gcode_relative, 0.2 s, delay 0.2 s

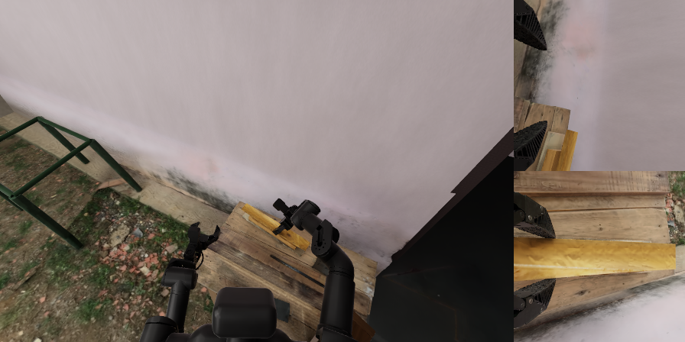R 636 -133 63, 24 36 -90, 83 -56 0, 58. L 594 237 154, 95 -11 -28, -12 -99 -1, 95. Camera -63 -33 1232, 70 2 -71, 5 -100 2

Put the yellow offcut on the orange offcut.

T1 G91 G1 X0.7 Y0.6 Z-0.8 A-0.2 B0.1 C-0.1 S76.3
